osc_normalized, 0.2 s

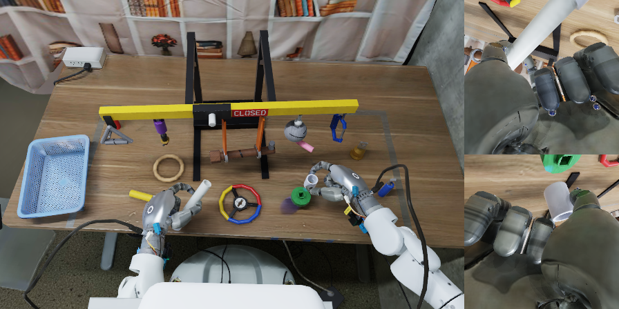R 427 -223 117, 19 58 -79, -94 33 1, 29, tips -55 -142 236, -55 -180 235, -27 -142 137, -6 -144 132, 16 -145 128. L 361 104 134, 43 -63 -65, 82 58 -3, 25, tips -47 153 225, -47 187 227, -21 153 127, -1 156 123, 20 157 118. Camera 0 -1 1015, 50 1 -87, 2 -100 0

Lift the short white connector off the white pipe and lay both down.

[0.049, -0.156, -0.065, 0.001, 0.012, -0.101, 0.74, 0.000, 0.000, 0.000, 0.000, 0.000, 0.000, 0.000, 0.000, 0.000, 0.000, 0.000, 0.000, 0.000, 0.000, 0.000, 0.017, -0.008, -0.035, 0.103, 0.078, 0.014, 0.86, 0.000, 0.000, 0.000, 0.000, 0.000, 0.000, 0.000, 0.000, 0.000, 0.000, 0.000, 0.000, 0.000, 0.000, 0.000]
